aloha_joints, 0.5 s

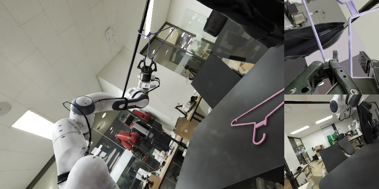R joints 20 31 -6 -84 -101 90 -136, 758 -68 594, 32 -92 23, -39 9 91, 42. Camera -53 -562 327, 68 71 19, 48 -23 -85
[0.343, 0.540, -0.102, -1.459, -1.757, 1.564, -2.370, 0.48]

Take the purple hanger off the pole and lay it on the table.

[0.329, 0.508, -0.115, -1.471, -1.798, 1.621, -2.389, 0.48]
